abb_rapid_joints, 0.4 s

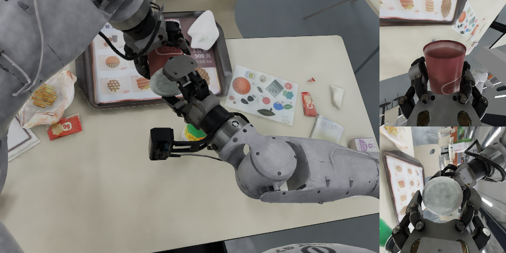R joints -32 -65 8 -113 -113 -6 50, 438 117 291, 77 60 -19, 25 -2 97, 98. L joints -2 -57 -5 -67 -35 38 -74, 493 108 263, -11 -50 -86, 23 -86 46, 79. Camera 181 200 838, 27 -20 -94, -10 -98 18
T_ROB_R: MoveAbsJ [-32.3,-65.3,7.6,-112.8,-113.2,-5.9,49.9], vmax, fine, tool0;
T_ROB_R: g_MoveTo 97.7;
T_ROB_L: MoveAbsJ [-1.8,-56.8,-5.0,-66.6,-35.3,38.4,-74.3], vmax, fine, tool0;
T_ROB_L: g_MoveTo 79.1;

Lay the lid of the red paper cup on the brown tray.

T_ROB_R: MoveAbsJ [-32.5,-65.1,7.4,-113.5,-113.4,-5.9,50.4], vmax, fine, tool0;
T_ROB_R: g_MoveTo 56.3;
T_ROB_L: MoveAbsJ [-1.8,-56.8,-5.0,-66.6,-35.4,38.4,-74.5], vmax, fine, tool0;
T_ROB_L: g_MoveTo 38.5;
